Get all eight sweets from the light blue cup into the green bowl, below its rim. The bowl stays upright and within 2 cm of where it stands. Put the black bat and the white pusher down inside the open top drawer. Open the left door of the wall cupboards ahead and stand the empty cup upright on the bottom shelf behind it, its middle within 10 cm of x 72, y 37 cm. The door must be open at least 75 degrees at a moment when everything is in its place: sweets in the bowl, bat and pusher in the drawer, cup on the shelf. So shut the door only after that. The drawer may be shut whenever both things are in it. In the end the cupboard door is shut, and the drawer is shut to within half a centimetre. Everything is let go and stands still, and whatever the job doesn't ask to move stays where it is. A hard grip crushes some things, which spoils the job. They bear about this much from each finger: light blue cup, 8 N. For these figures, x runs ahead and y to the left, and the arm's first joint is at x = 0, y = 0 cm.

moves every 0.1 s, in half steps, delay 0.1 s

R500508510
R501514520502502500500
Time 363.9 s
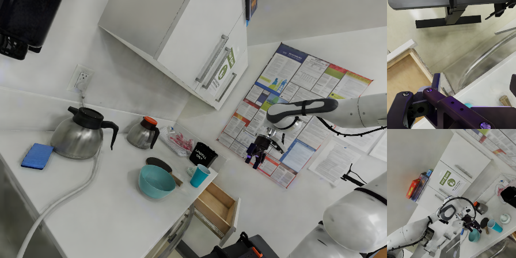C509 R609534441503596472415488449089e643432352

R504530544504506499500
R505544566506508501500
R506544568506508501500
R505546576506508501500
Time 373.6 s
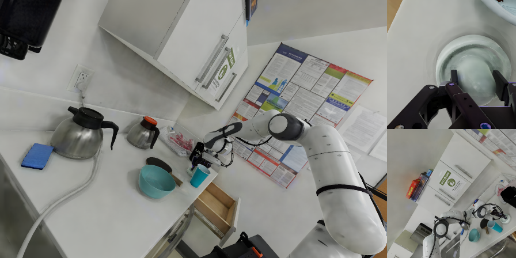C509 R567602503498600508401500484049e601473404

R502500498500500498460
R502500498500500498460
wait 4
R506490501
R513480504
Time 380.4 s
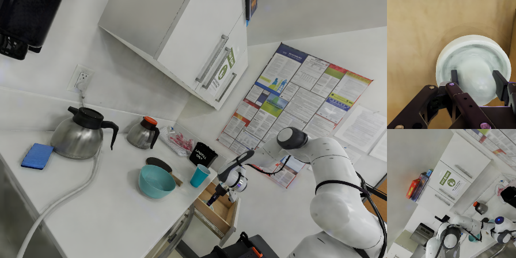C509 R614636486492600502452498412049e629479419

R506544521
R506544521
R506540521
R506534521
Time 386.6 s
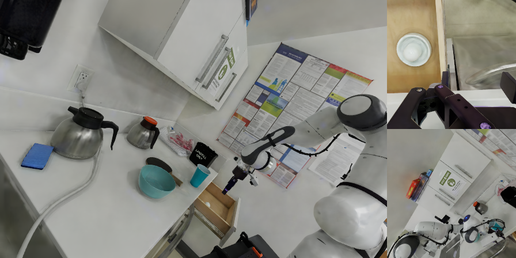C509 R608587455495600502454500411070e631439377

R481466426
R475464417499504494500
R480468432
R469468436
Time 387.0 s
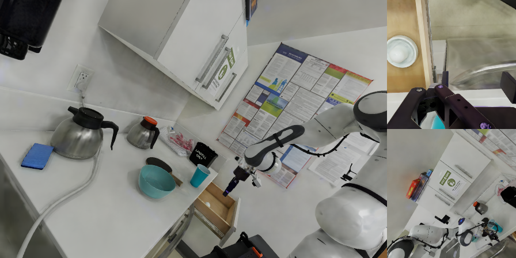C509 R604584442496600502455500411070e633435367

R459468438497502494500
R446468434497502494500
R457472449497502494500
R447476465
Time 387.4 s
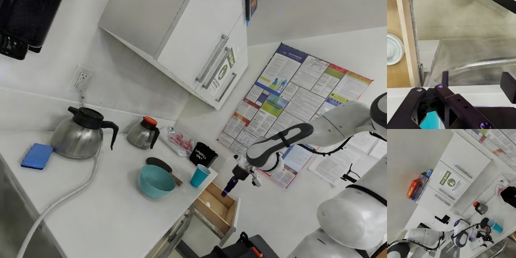C509 R597581433497600501455500411070e634433359

R435480479499502494500
R420484485499502494500
R434488493497502494500
R429492512497502494500
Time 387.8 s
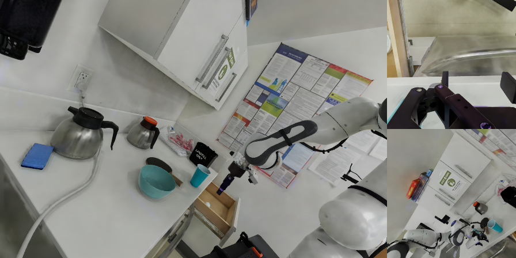C509 R587579428498600502456500410070e633433356

R424500529497504494500
R412506540497504494500
R425510535495504495500
R422516540495502495500
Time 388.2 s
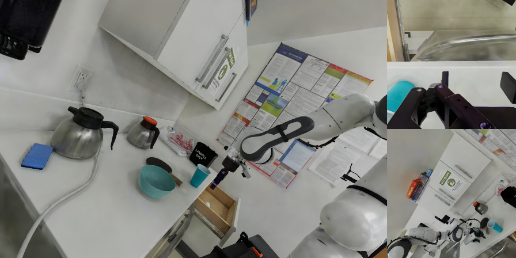C509 R577577429498600503457501410070e630434359

R419518547495502493500
R410518554495502493500
R425518548495504495500
R421520550495504495500
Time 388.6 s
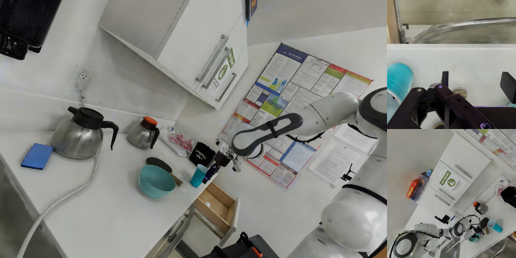C509 R566578434498600502458501409070e625436366

R419520551495504495500
R412520554497502494500
R425518546497502494500
R429520545497504492500
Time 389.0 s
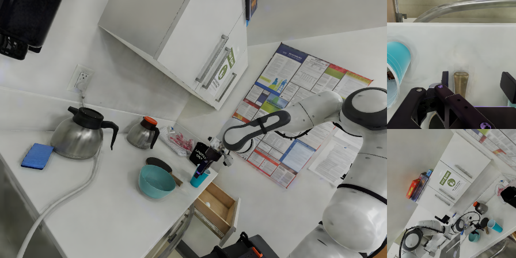C509 R555580439497600502458501409070e619439373

R436518542497504492500
R442516541497504492500
R448514538497504494500
R457514534497504494500
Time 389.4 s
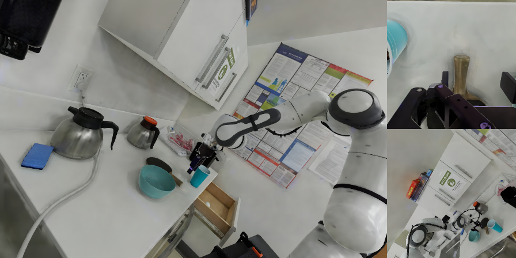C509 R547581443498600501459500409070e615443378

R465514531497504494500
R476512525497504492500
R479510522499504492500
R479510522499504494500
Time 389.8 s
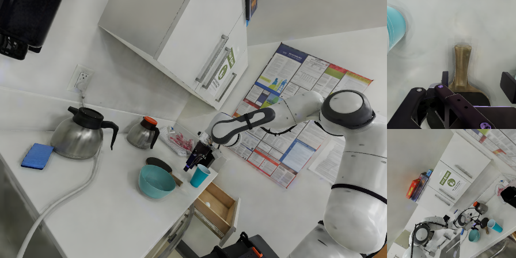C509 R542582445497600501459500409070e612445381

R479510522499504494500
R477510522499504494500
R479510522499504492500
R485510519499504492500
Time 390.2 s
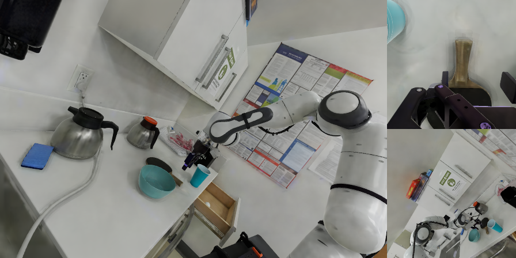C509 R540582446497600501459500409070e611446382

R489508516499504492500
R495508515499506494500
R496508515499506494500
R498508514499504494500
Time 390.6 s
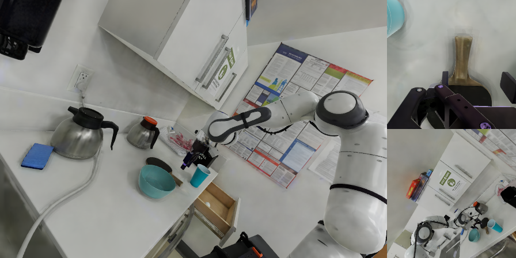C509 R538582447498600501459500409070e610447383

R498508514499504494500
R498506513499504494500
R498506511
R499504506
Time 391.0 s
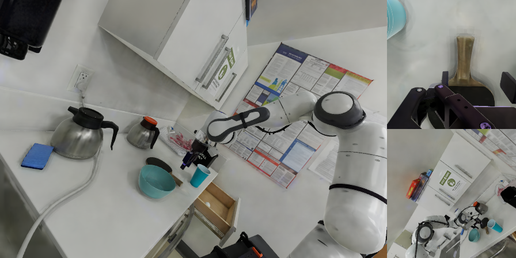C509 R538583448500600500458500409070e610448384

hold
hold
hold
R502496498
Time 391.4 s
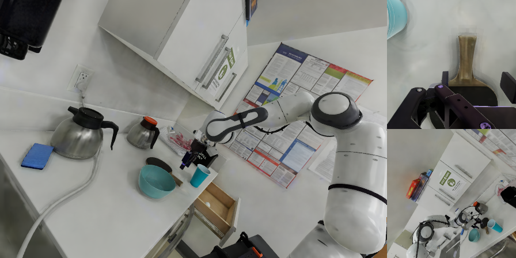C509 R538584449501600500457500410070e609449385

R502496498
R502496498
R502496498
R502496498
R502496498
R502496498
R502496498
R502496498
R502498500
R504498499
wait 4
R502512498
R502522498
R502548498
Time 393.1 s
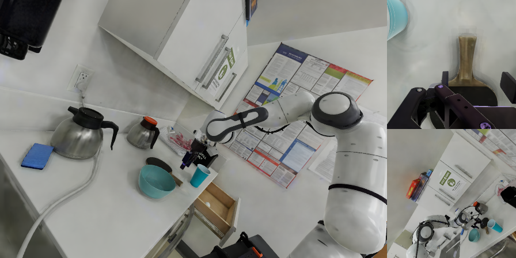C509 R538583448501600500457500410070e609449384

R500574500
R496592503
R491602508
R487594508
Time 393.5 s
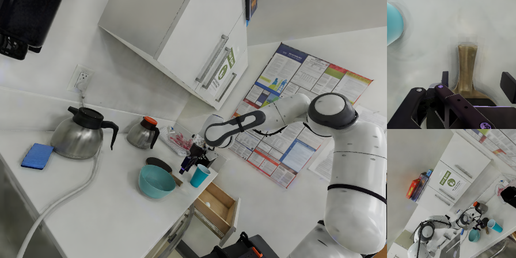C509 R541591447502600499458500409070e607451386

R486582511
R482568513503502506500
R480558516503502506500
R480548516503502506500
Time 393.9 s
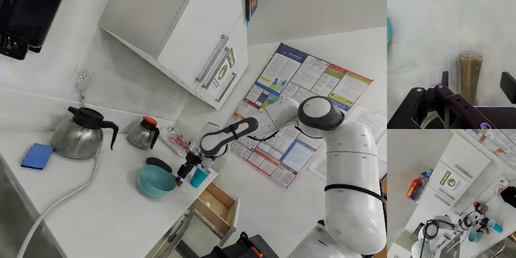C509 R542601446502600499458500409070e604456390

R478542516
R478534516503502506491
R478526516503502504491
R481520518503502504493
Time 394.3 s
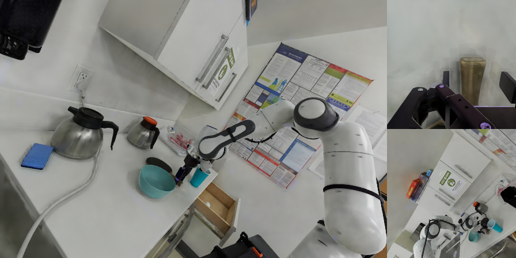C509 R542605446502600499458500409064e603458392

R480518516
R482516515
R482518513
R484516513
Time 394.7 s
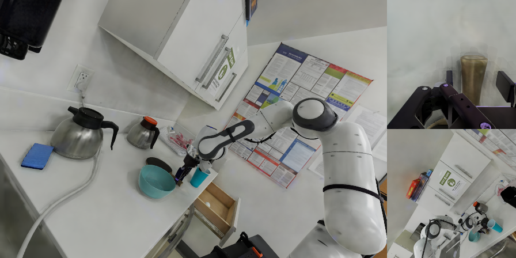C509 R541605447502600499457500410061e602459392

R490514510
R493508505
R496502503
R500498500500500502491
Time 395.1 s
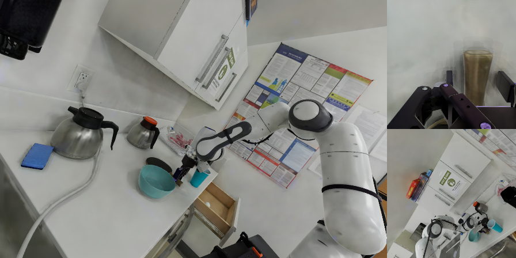C509 R539608448501600500457500410061e601461394

R502496500500500500491
R502496498500500500493
R503496495
R503496495
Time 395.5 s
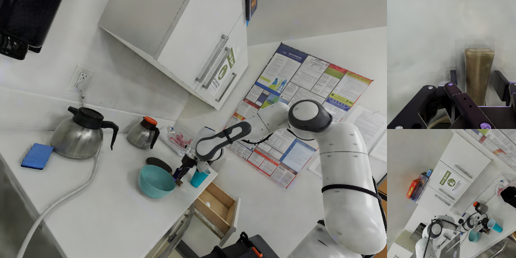C509 R539607449500600500457500410052e601461394

R503496495
R503496495
R503496495
R503496495
R503496495
R503496495500500500460
R503496495500500500460
R503496495500500500460
R503500495500500500461
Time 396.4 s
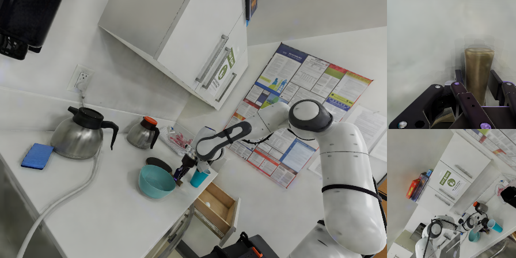C509 R539607449500600500457500410035e601461394

R502502498500500500469
R502502498500500500469
R502502498500500500469
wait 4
R504496497
R504492497
R511480494
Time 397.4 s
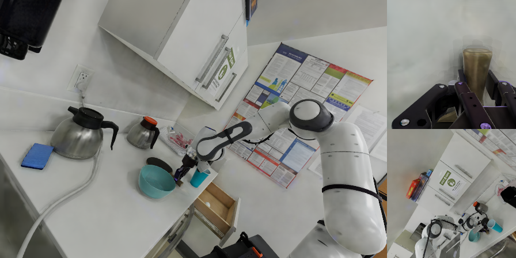C509 R539607448500600500457500410031e601460393

R515466491
R521446490
R525426490
R530404489
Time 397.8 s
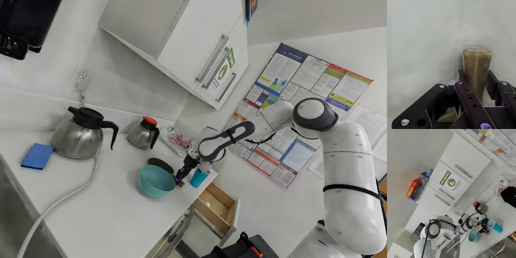C509 R541605446501600500457501410031e603457391

R538390485
R537388481
R535390480
R527406483
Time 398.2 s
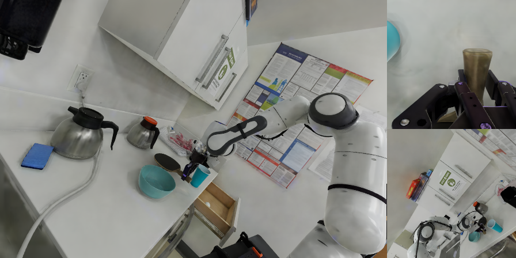C509 R546592444501600502456502410031e609449385

R522420486
R515440491496496503490
R509454494494496503490
R504468497494496503490
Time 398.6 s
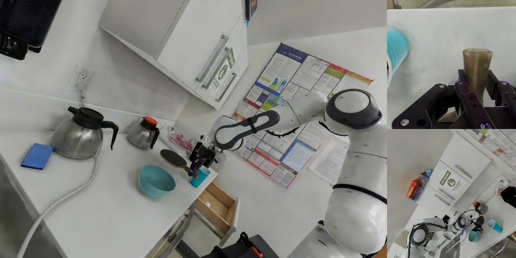C509 R550583442501600502456503410031e614443378

R498478502494496503490
R497482505
R495484505
R493482505
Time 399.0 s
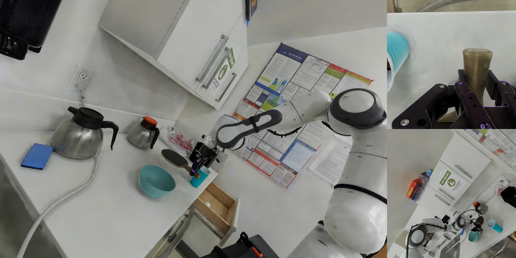C509 R551582441501600502456502410031e615442377

R493482505
R493482507
R493486507
R493492507
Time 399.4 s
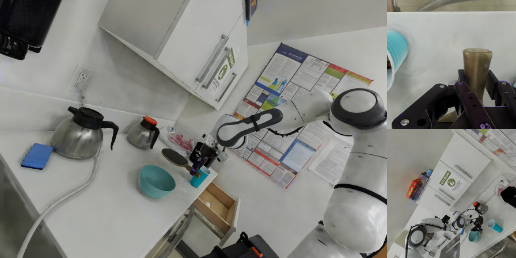C509 R551580441500600500457500410031e616442376

R494498503
R496504503
R498506500
R498506500
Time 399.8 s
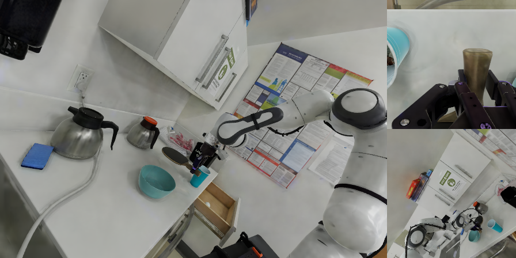C509 R550579441500600500457500410031e616442376

R498506500
R498506500
R498506500
R498506502
R498504502
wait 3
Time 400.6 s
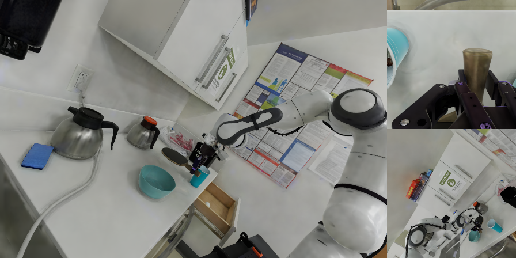C509 R550580441500600499457499410031e616442377

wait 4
R511492504502504500490
R523486506502506500490
R553464515502514500490
R583442522502522500490
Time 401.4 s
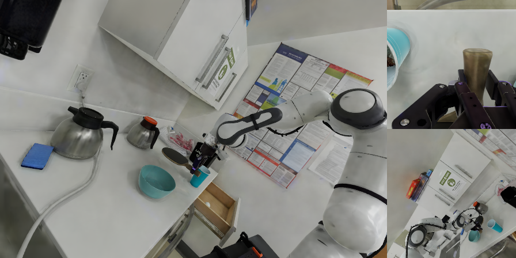C509 R551579443500600500456500410031e617442376

R614420527500528500490
R634406523500532498490
R631414516500530500490
R619428510502526500490
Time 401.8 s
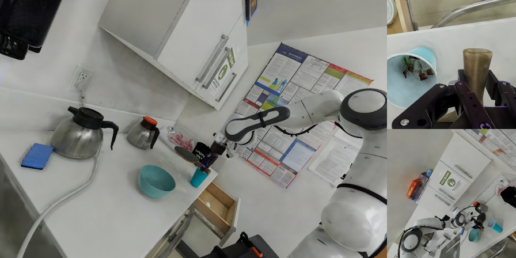C509 R564571450500600500444500417031e623439373

R608444503500524500490
R578464495500516500490
R575476499500518500490
R580482506500522500490
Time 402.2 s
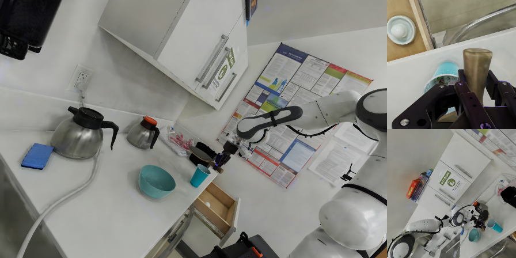C509 R578563454500600501435501424031e629435367

R591484512498526500490
R574486507498522500490
R575492511498526500490
R575500513500528500490
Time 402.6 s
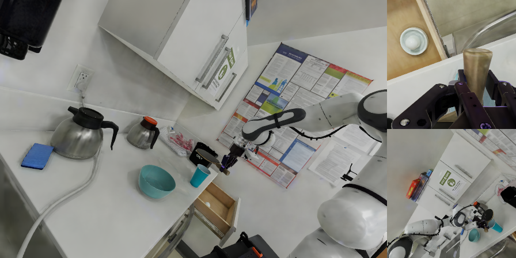C509 R590562458500600500427500431031e632435366

R582506518500532500490
R567506513500526500490
R566516519500526500490
R563528524500528500490
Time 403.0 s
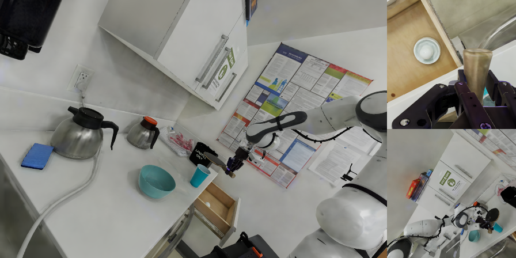C509 R599563462500600500420500440031e633435366

R571540532500532500490
R554536531502526500490
R555540537502526502490
R554542543504528501490
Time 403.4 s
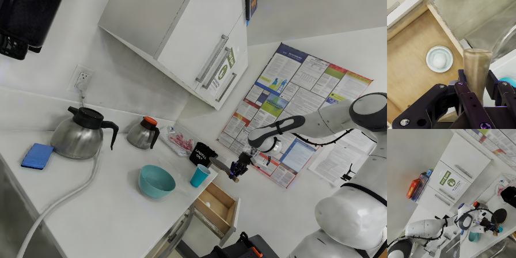C509 R610567465501600499413500451031e634436370

R561548548504532501490
R550540540502526500490
R552542542502528500490
R553544546502528500490
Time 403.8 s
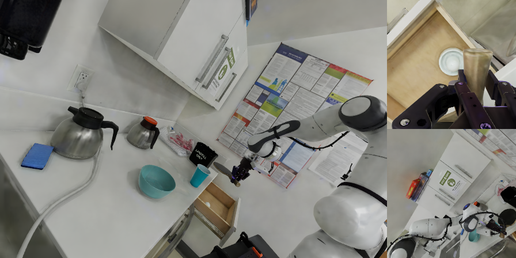C509 R619573470500600499407500462031e634438376

R562548552504532499490
R550540544504526499490
R552546544502526500490
R551552546502528500490
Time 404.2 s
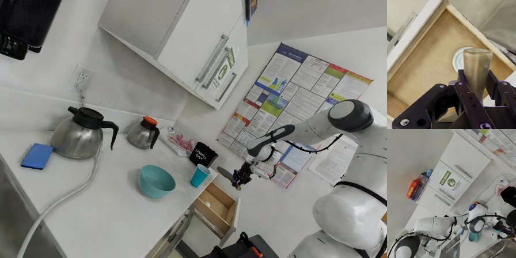C509 R627579475500600499403500474031e634442383

R558558551504532499490
R546548543504526499490
R542558541504526499490
R536568542502528500490
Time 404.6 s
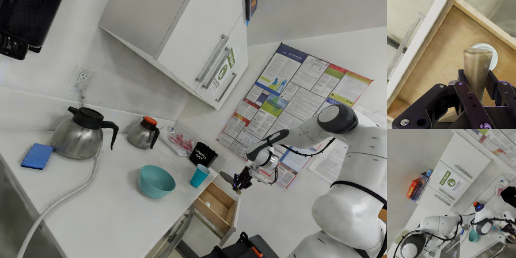C509 R635586480500600499401500486031e634446391

R537578546502530500490
R529566540502524498490
R523574537504522497490
R514580536504524497490
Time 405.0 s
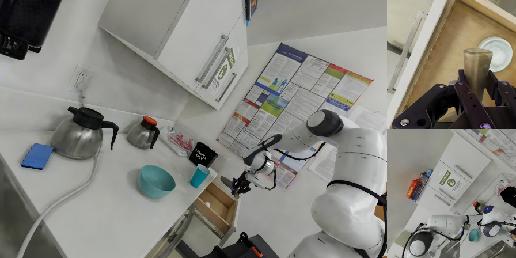C509 R639596485499600498400499497031e634452399

R510590537504526499490
R507572531504520499490
R503578530504518499490
R497582529504520499490
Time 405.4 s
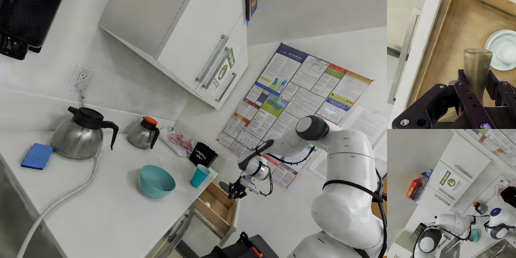C509 R641607488500600498400500507031e632460406

R493590532504522499490
R495574527502518500490
R496580525502516500490
R496584525504516499490
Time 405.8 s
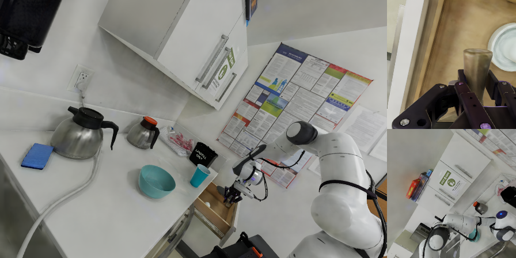C509 R640618490500600498401500514031e631469413

R497590527504516499490
R498596523504514499490
R499594518504510499490
R501584516504508501490
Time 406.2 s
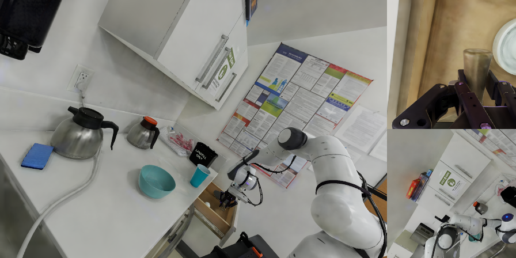C509 R639631491500600498402501520031e630478418

R501564516504506501490
R503550516504506501490
R503538516504504501490
R500532514504504501490
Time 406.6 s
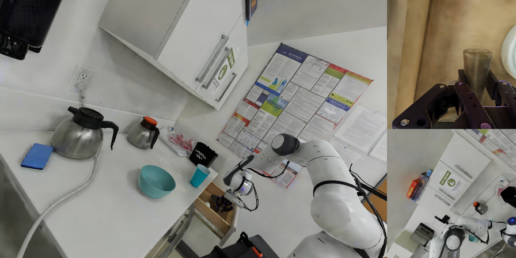C509 R639641492500600497402501521031e630486422

R500530512504504499490
R500524510504504499490
R499522508506504499490
R499522508506504499490
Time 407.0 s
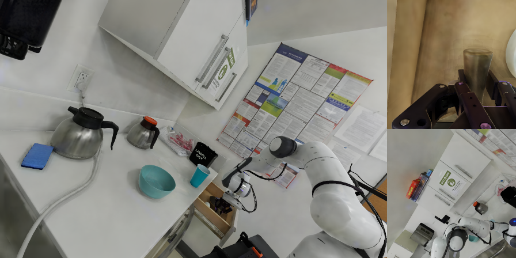C509 R639644493500600498402501521031e631490423

R501522506504504501490
R501522506
R501516508
R501510508
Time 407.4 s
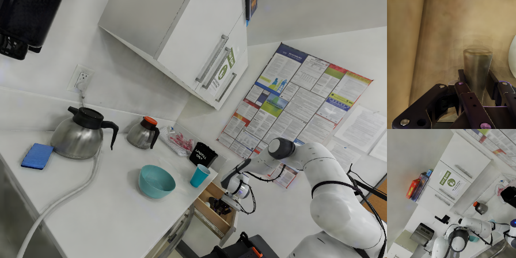C509 R639647493500600498402501521031e631492424

R503506506
R503506506
R503504504
R501504504
R501504504
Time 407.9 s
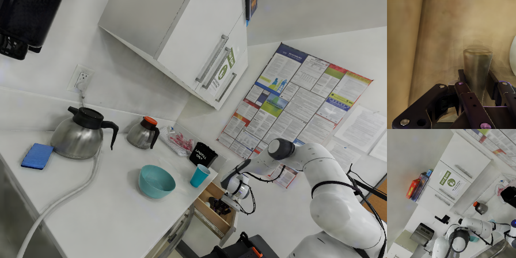C509 R639648493500600498402500521031e631492424

hold
hold
hold
hold
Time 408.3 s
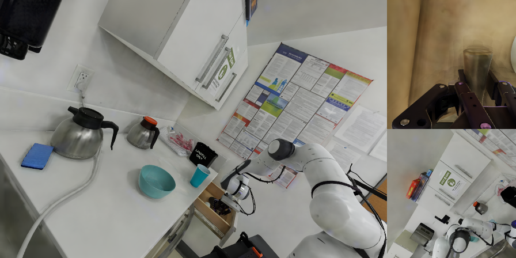C509 R639648493500600499403500522031e632493424

hold
R500500500500500498521
R500500500500500498521
R500500500500500498521
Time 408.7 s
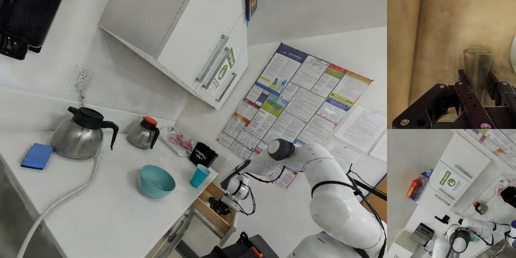C509 R639648494500600500403500523034e632493424

R500500498500500498514
R501500496
R501502494
R501502494
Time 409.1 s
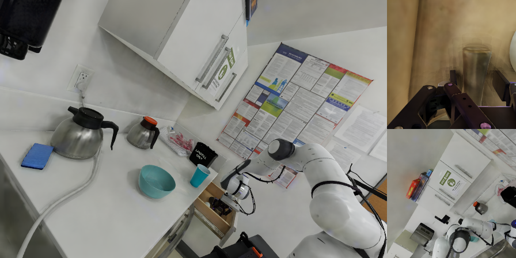C509 R639648494500600500403500523052e631493424

R501502494
R503500495
R505500495
R504498497
